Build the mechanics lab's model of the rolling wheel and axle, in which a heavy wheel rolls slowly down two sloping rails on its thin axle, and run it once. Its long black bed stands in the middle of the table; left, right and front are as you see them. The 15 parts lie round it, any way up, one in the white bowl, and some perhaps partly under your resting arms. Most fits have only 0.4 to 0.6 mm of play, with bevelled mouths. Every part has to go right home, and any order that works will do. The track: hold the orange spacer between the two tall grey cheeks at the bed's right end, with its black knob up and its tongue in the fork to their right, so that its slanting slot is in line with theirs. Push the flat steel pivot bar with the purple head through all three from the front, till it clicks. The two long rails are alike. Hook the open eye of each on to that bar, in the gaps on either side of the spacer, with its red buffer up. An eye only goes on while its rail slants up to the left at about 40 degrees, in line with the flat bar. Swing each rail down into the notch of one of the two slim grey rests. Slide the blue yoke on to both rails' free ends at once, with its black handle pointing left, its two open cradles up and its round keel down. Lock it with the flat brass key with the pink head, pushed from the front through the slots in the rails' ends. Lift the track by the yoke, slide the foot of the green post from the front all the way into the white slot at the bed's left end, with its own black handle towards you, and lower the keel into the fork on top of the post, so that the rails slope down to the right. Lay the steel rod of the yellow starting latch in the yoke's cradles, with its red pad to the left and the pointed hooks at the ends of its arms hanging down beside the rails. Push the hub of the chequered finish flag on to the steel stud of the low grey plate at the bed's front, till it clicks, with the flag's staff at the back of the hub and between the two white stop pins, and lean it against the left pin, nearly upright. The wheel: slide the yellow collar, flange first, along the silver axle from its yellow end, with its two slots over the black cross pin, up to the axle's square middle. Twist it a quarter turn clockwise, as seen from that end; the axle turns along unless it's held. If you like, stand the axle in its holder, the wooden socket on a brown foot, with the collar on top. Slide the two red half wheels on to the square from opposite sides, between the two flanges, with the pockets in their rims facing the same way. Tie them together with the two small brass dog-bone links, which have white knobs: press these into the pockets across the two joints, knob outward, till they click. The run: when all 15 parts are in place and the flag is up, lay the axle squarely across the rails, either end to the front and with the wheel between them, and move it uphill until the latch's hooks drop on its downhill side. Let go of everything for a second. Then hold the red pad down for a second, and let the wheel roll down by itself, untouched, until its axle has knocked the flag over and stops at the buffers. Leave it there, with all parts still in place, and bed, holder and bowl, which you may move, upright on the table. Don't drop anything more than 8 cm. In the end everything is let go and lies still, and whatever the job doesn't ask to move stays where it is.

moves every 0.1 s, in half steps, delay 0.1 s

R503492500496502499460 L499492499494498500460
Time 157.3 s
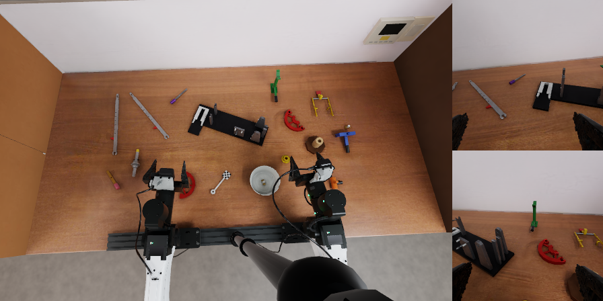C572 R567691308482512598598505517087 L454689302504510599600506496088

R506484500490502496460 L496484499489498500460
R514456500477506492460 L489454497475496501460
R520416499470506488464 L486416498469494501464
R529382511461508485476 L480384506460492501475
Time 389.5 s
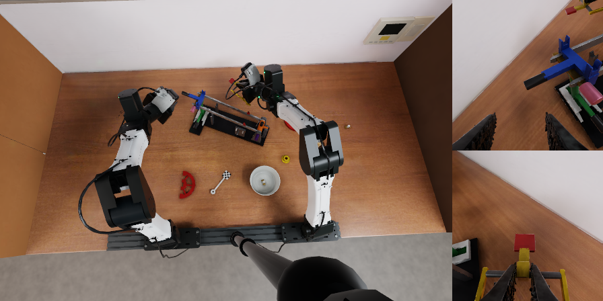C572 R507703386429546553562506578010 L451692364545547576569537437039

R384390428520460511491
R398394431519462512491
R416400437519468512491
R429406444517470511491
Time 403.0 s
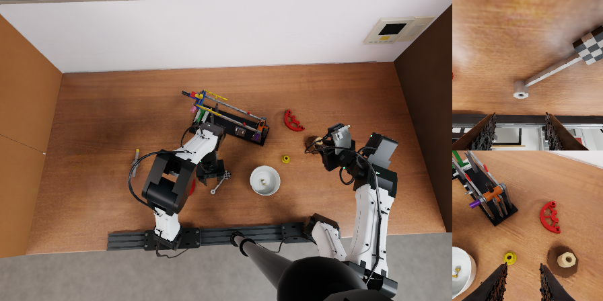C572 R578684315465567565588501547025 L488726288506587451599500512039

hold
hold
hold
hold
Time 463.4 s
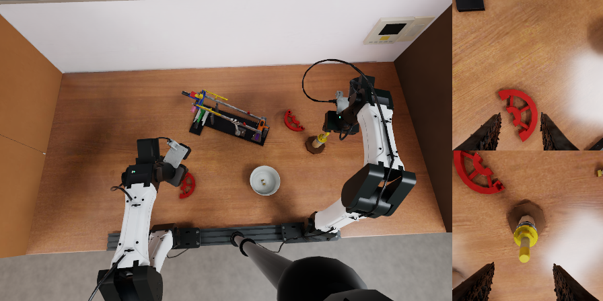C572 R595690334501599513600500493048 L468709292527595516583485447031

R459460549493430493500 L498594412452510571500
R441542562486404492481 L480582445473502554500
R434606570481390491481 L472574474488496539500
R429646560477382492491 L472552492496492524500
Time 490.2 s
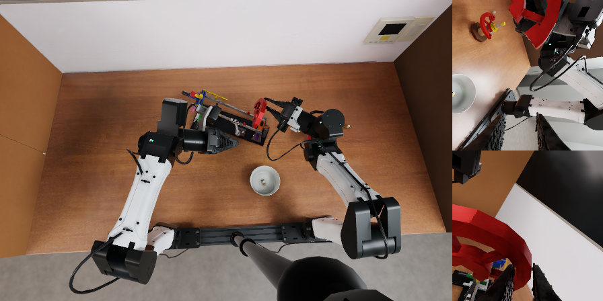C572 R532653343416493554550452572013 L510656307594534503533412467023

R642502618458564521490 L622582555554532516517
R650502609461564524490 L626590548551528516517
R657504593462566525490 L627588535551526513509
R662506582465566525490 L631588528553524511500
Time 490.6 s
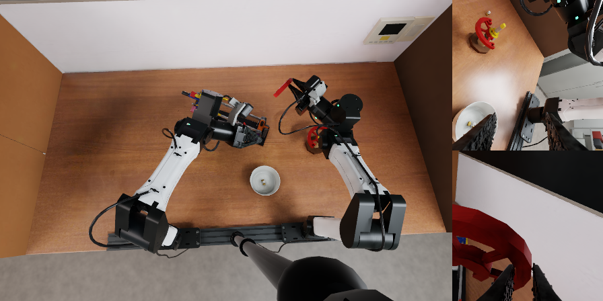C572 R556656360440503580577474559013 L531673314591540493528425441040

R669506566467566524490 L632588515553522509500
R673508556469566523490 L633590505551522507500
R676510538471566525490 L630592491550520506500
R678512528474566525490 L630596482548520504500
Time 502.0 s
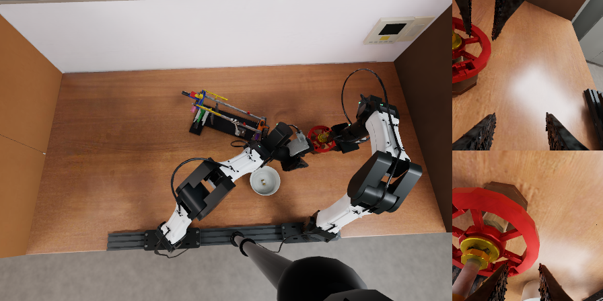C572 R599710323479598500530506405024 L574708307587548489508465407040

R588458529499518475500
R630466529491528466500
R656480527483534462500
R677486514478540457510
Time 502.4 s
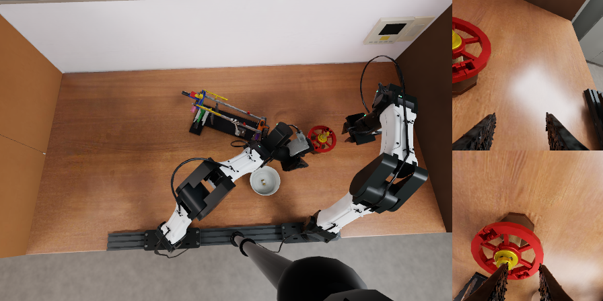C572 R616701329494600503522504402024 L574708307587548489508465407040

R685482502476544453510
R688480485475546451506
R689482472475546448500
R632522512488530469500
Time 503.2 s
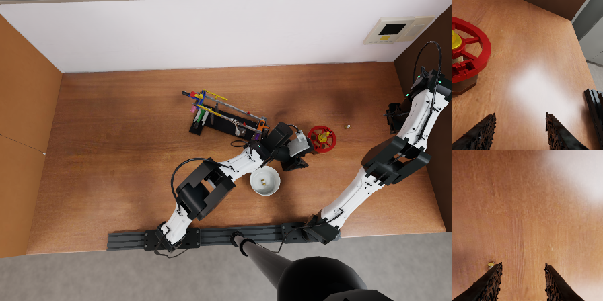C572 R652706341518598495498496400034 L574708307587548489508465407040

R372570597508446541500
R395568561502450532500
R429576534501460523500
R459574508495478514500
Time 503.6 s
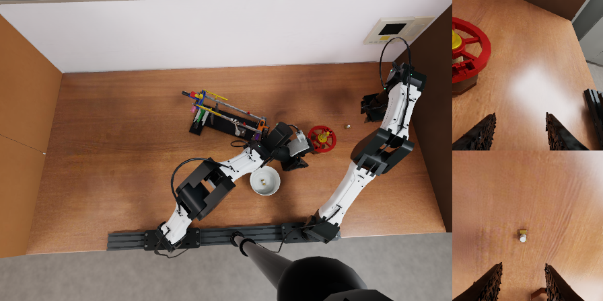C572 R635715355504600504523503403034 L574708307587548489508465406040

R477558492492490512500
R489532495496496507500
R491524495497498506500
R493522493496498504500
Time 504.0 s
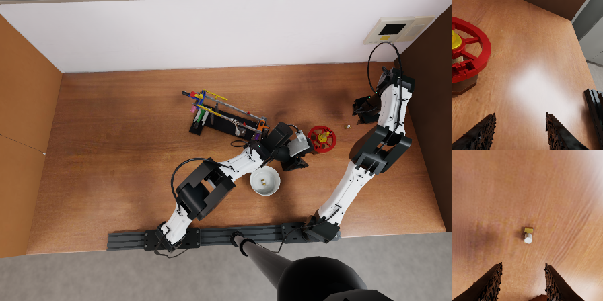C572 R634721354502600502527501404034 L574708307587548489508465406040

R491516495
R493512496
R493512496
R496510496
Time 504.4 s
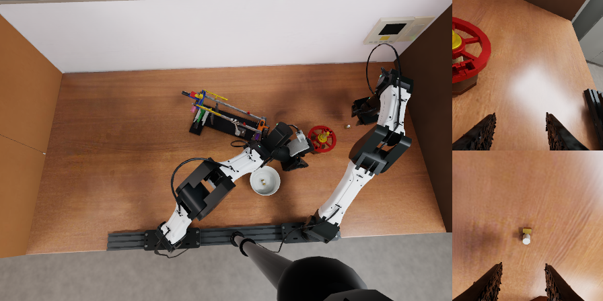C572 R634722353501600501528500404034 L574708307587548489508465406040

R497508497
R497506500
R497506500
R500506500
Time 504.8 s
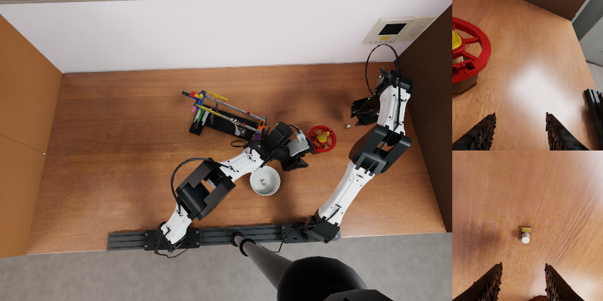C572 R633722353500600500528500404034 L574708307587548489508465406040

R501506499
R500504500
R500504500
R500504500
R500504500
R500504500
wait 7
R504506498500504500500
R508512497499506501500
R507528498500510503500
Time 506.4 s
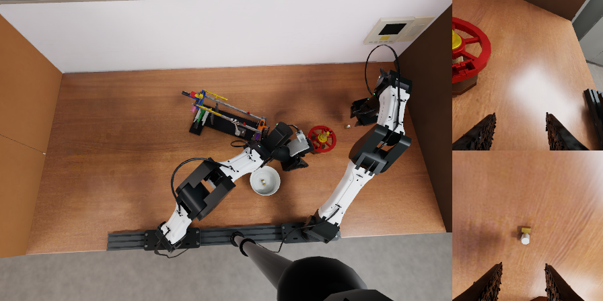C572 R633724353500600500528500404034 L574708307587548489508465406040

R506536500500512503500
R504532496500512503500
R501532490497510503500
R501530490497508503500
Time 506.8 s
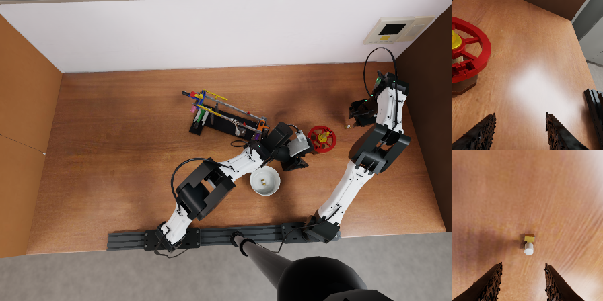C572 R634727354500600501525501403034 L574708307587548489508465406040

R500528492497508503500
R500526492497506503500
R500524492497506503500
R500524492497506503500
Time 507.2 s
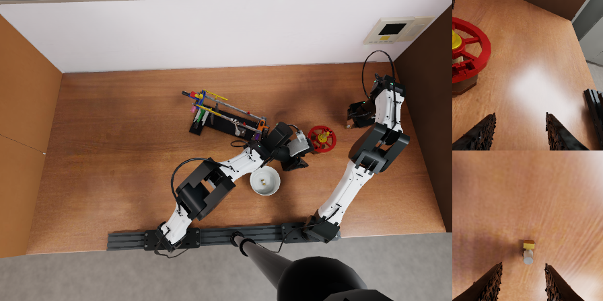C572 R633731354499600501525501403034 L574708307587548489508465406040

R500526492
R500520492
R500514492
R501510493
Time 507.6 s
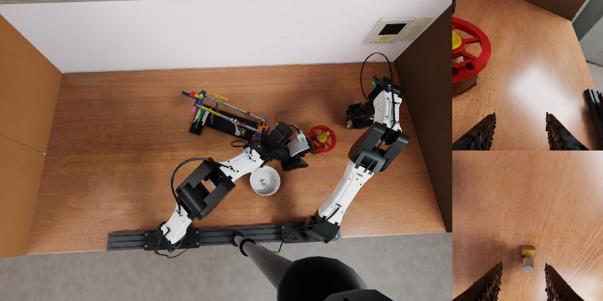C572 R633733354499600501524501403034 L574708307587548489508465406040

R501508493
R501508493
R501506493
R501506493
R501504496
hold
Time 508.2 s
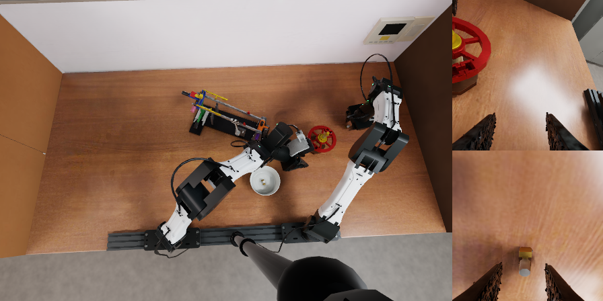C572 R633734353498600500522500403034 L574708307587548489508465406040

hold
hold
R500498500501498499466
R500498500501498499466
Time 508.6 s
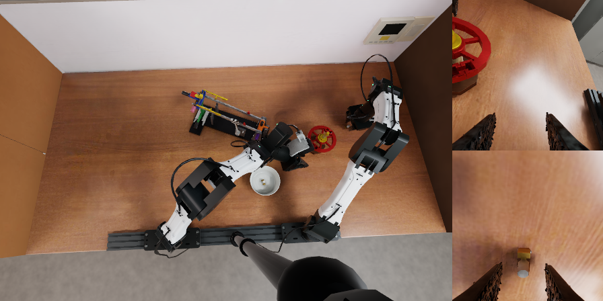C572 R633734353498600500522500402011 L574708307587548489508465406040

R500496500499498499489
R500494497499498499493
R500494500500498500493
R501496501501500499493
R501496501
R500496500
R499496499
R500496500
R500496500
R500496500
R500496500
R500496500
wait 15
R501492501
R501486501
R503466503
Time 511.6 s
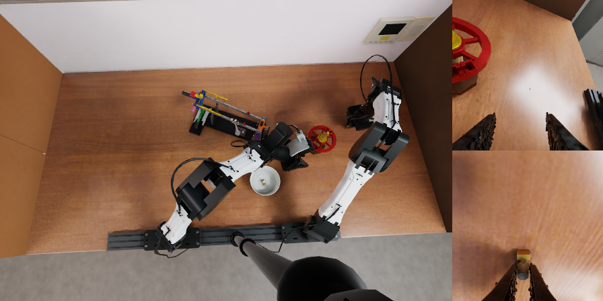C572 R633734353498600500522500402008 L574708307587548489508465406040

R503448503
R495428511507476496493
R488414519511452494493
R476416513513420495493
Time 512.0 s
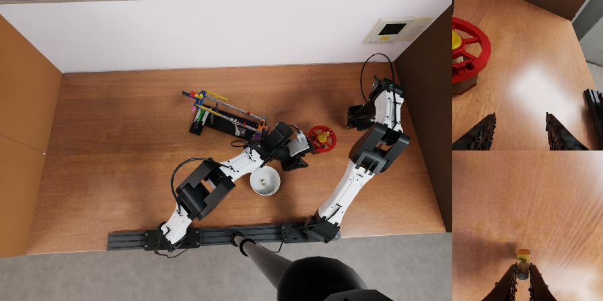C572 R631726350496600497532499405008 L574708307587548489508465406040

R464424512513396495493
R451436503510380498493
R443450490504372498493
R444462483503370500493
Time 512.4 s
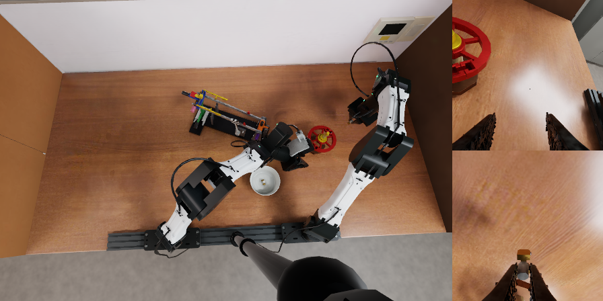C572 R625715350499600501577502436008 L574708307587548489508465406040

R443464482503368500493
R444464483506372500493
R447464483506376500493
R451468484506386500493
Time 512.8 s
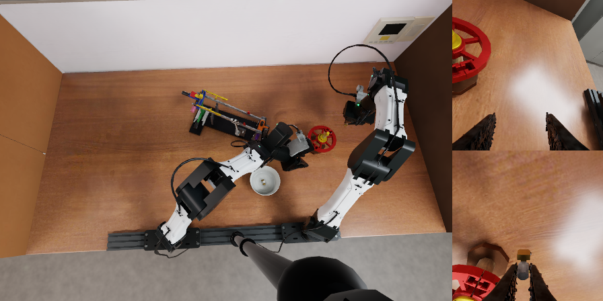C572 R618710345499600501599501484008 L574708307587548489508465406040

R454474487506396500493
R457482487504406501493
R460484490506414503493
R466488492506424503493
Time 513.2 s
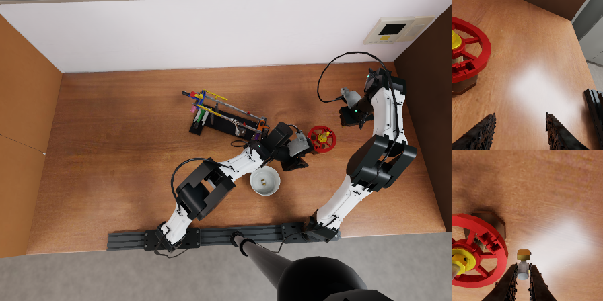C572 R613706342499600501595500530008 L574708307587548489508465406040

R466488495506432503493
R467492497504438504493
R467496499506444506493
R470506502506452506493
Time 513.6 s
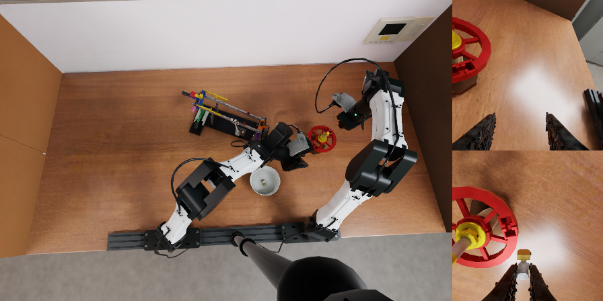C572 R610704339499600502582500557008 L574708307587548489508465406040

R470514502506460506493
R472524506503472506493
R473530508502482507493
R479528510502490507493
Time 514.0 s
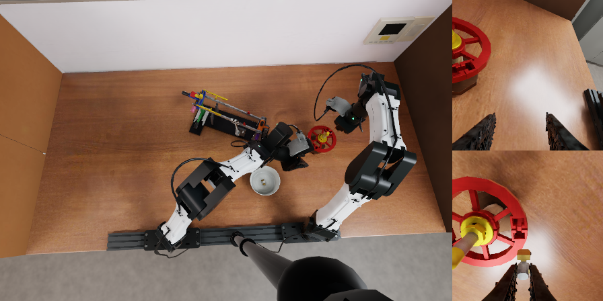C572 R608707339500600503573498568008 L574708307587548489508465406040

R480526509502492507493
R482520510502494507493
R482516508502494507493
R483512509502496507493
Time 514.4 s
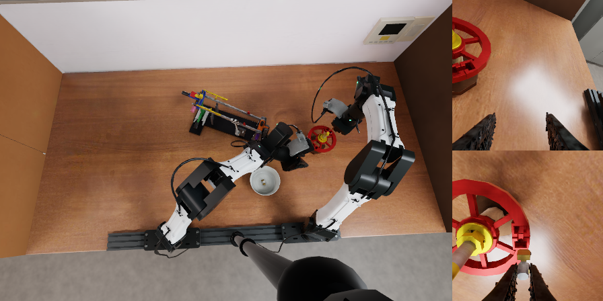C572 R607709339500600503573498569008 L574708307587548489508465406040

R486510509502496507493
R485506510502496507493
R485506510502496507493
R485506510502496507493
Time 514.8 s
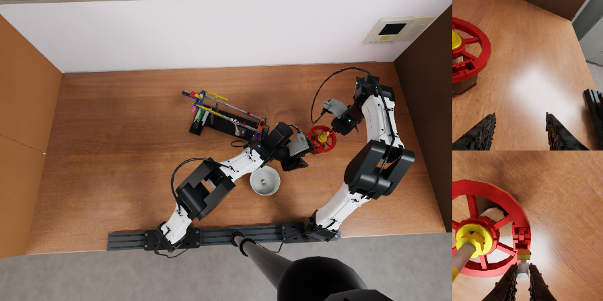C572 R606709339499600503572499569008 L574708307587548489508465406040

R488506510502496507493
R493506507503496506493
R497506506
R499506501
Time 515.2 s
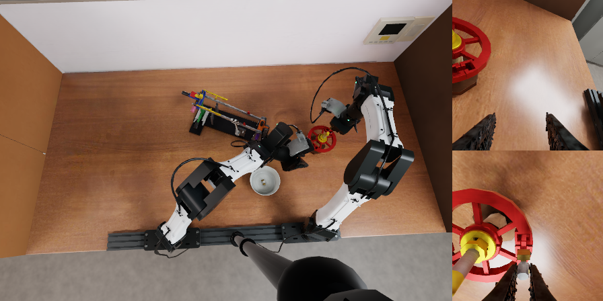C572 R605709340497600505571499570008 L574708307587548489508465406040

R499506499
R501506499
R501506499
R501506499
R501506499
R501506499
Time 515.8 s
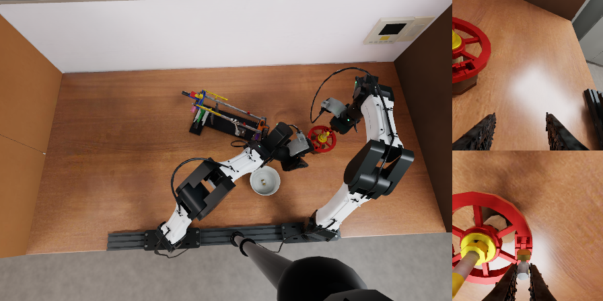C572 R605709340496600505571499571008 L574708307587548489508465406040

R501504499
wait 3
R500504500
R499506499497500497493
R497510500
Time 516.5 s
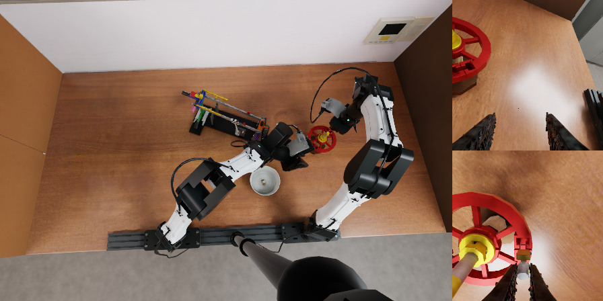C572 R605710340496600504571500571008 L574708307587548489508465406040

R497512500
R497512500
R499512499
R499508499
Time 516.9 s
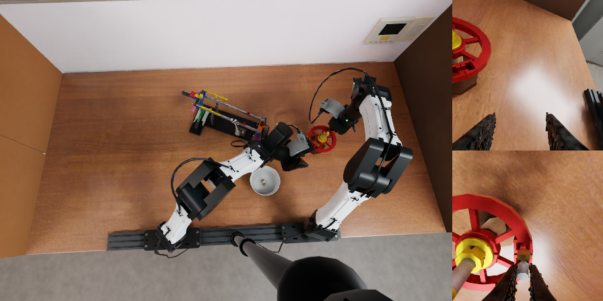C572 R604712341496600504571500571008 L574708307587548489508465406040

R499508499
R499504499
hold
hold
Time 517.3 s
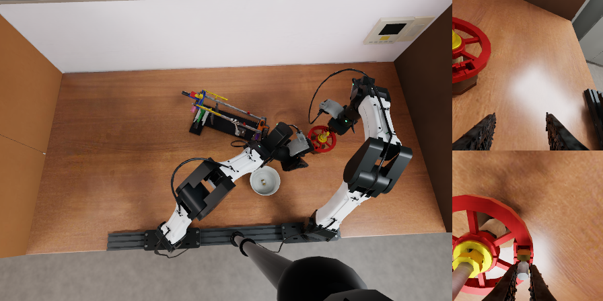C572 R604713341496600504570500571008 L574708307587548489508465406040

hold
hold
hold
hold
hold
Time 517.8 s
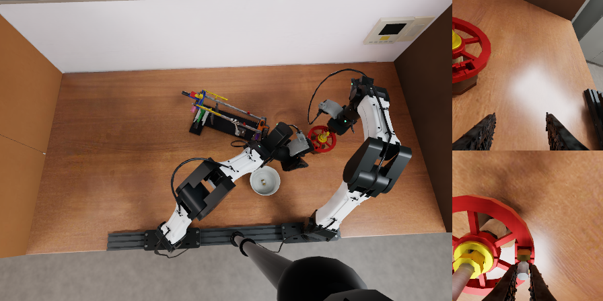C572 R604713340497600503571500571008 L574708307587548489508465406040

hold
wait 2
R500504500497498500493
R500506500
R500510500
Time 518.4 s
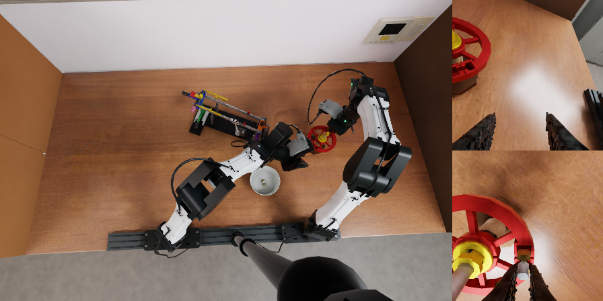C572 R604714340497600502571500571008 L574708307587548489508465406040

R500508500497498500493
R500508500
R500506500
R500504500
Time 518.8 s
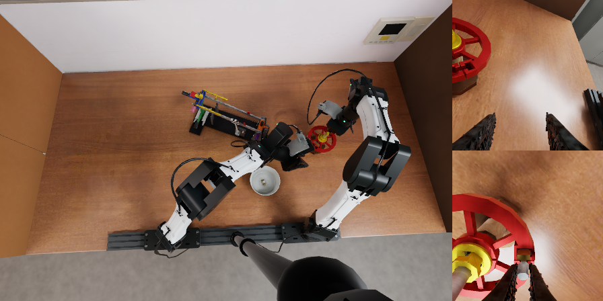C572 R604714340498600502571501571008 L574708307587548489508465406040

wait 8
R499506501
R499510501497500503493
R499514499
R499512501
R499510501
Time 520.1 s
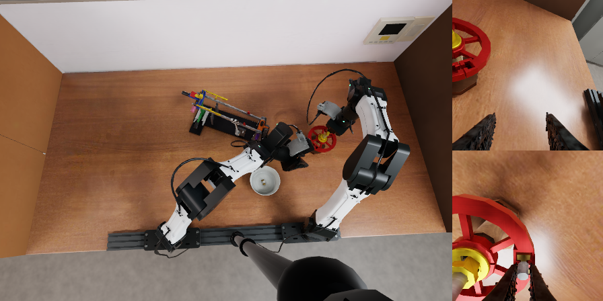C572 R605716340497600501571501571008 L574708307587548489508465406040

R499510499
R499510499
R499510499
R499510499
R499510499
R499510499
R499510499
R499506499
R500500500500500500493
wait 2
R500500500500500500522
R500500500500500500522
R500502500500500500516
hold
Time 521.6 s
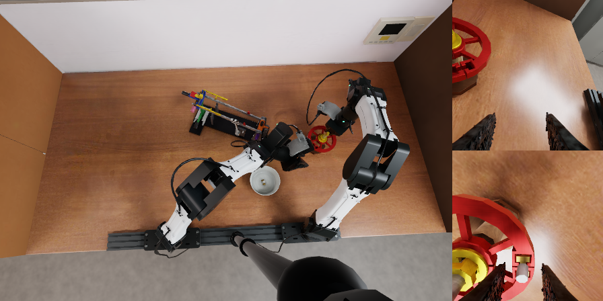C572 R604717340497600499571502571029 L574708307587548489508465406040

R500492500
R500492500
R500492500
R500492500
R500492500
R500494500
R500494500
R500494500
R500492500
R500494500
R500494500
hold
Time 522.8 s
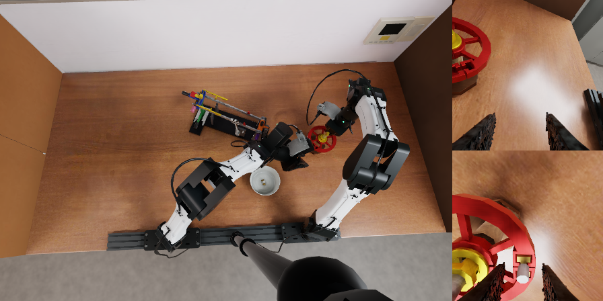C572 R604716340497600500571502571029 L574708307587548489508465406040

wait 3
R501496501 L491492516500496500500
R501492501503500500500 L480486530500494500500
R503476503507500498500 L459466558504488501500
R503460506511500497500 L437444587507482501500
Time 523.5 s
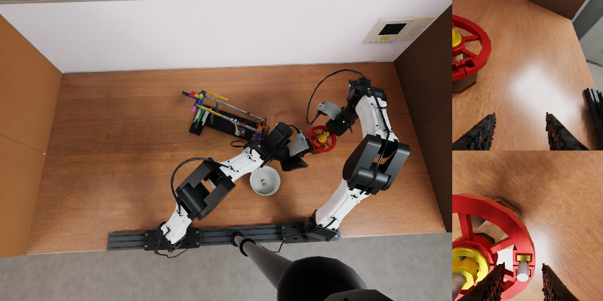C572 R604715340498600501570501571029 L572709308586550489510463407040

R502438513518510495500 L417412614516476498500
R502426518521518495500 L407382624521474495500
R498414531528546499500 L398368619524474495500
R494404547533568503500 L393372610525474497500
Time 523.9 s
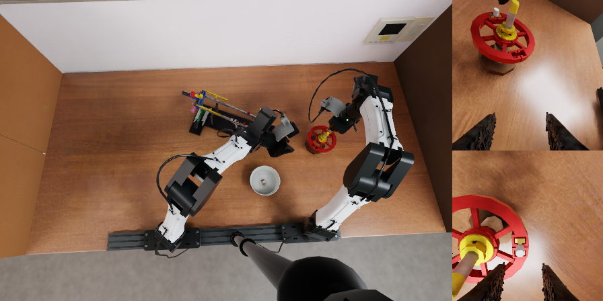C572 R604704342501599513577491563029 L555699327584553504526465410040

R462398549531586513500 L382382598524474501500
R433398544532596522500 L374390590524474504500
R391440507513578527505 L376394578524476504500
R366478478496558527505 L382396567524476504500
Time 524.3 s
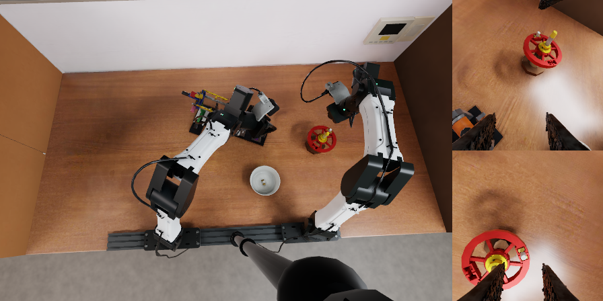C572 R594691347502597526594489534032 L537688338582555516538470413040

R357512447484540526500 L409414546521482504500
R357534427474532525500 L434430531518488504500
R365538410469530521500 L464448518516494501500
R370532404469528518500 L478462512513496501500
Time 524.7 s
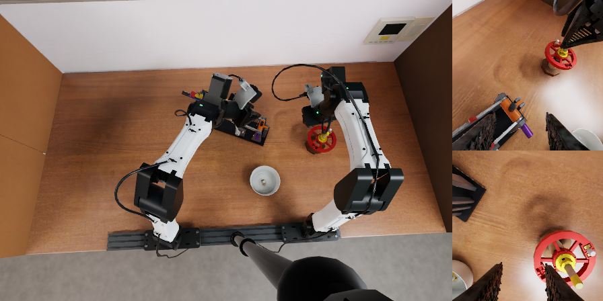C572 R570694337494599515597502524034 L527681343579556524544474414040

R381528396469528512500 L485466510511496500500
R390528387468528508500 L486466509511496500500
R408526385469528504500 L486466509510496501500
R422524385470528499500 L486466509510496501500
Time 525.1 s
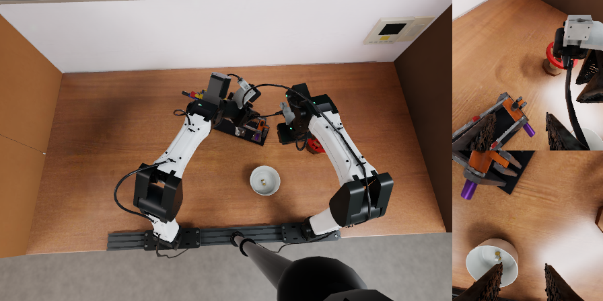C572 R550699318492600499598509517034 L526680344579556525544475414040

R439522387472528495500 L486468509508496500500
R449522385472528492500 L490478507507496498500
R462534386480518489500 L494492503
R470546386488508486500
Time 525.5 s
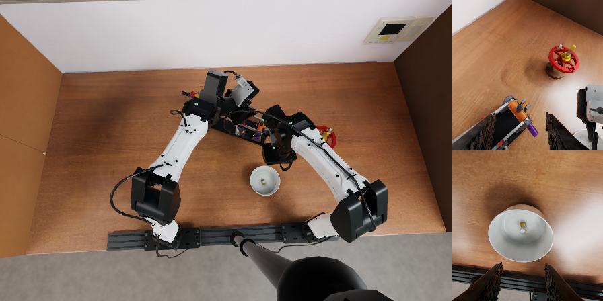C572 R540703298495599486599506511034 L524676345579554528546479414040

R486562437511484491500 L501506501
R498576493532464495500 L501506501
R512580517528468494500 L500506500
R521580509515476487500 L501506499
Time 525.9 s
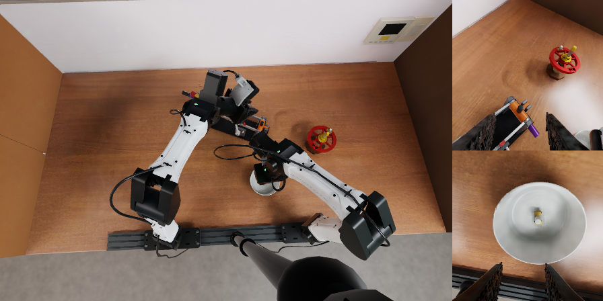C572 R536714291494600497597506524034 L524675345579554529546479414040

R520560505505488489500 L501508499
R516544501500494489500 L500508497
R513528501498496490500 L500508497
R511520503498498490500 L500508497
